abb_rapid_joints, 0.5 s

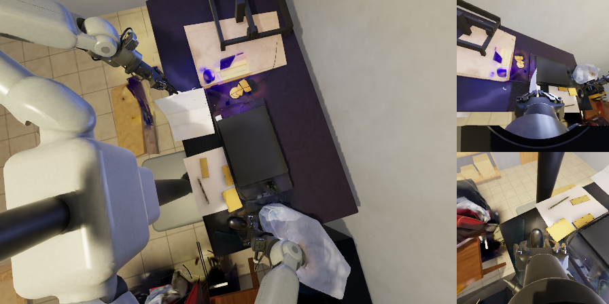R joints 46 52 -125 88 15 40 -45, 349 -241 63, -39 17 -91, 39 92 0, 79. L joints 20 49 54 -134 -105 17 19, 222 373 252, 52 -33 -79, 4 -91 41, 8. Camera 345 -11 989, 3 13 -99, 97 -24 0
T_ROB_R: MoveAbsJ [45.7,52.2,-124.8,87.8,14.8,40.3,-44.6], vmax, fine, tool0;
T_ROB_R: g_MoveTo 79.2;
T_ROB_L: MoveAbsJ [19.8,48.6,54.2,-133.7,-105.4,16.7,19.2], vmax, fine, tool0;
T_ROB_L: g_MoveTo 8.3;

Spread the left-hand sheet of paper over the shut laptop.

T_ROB_R: g_MoveTo 79.8;
T_ROB_L: MoveAbsJ [21.6,55.4,46.2,-133.3,-114.7,24.0,29.7], vmax, fine, tool0;
T_ROB_L: g_MoveTo 0.0;
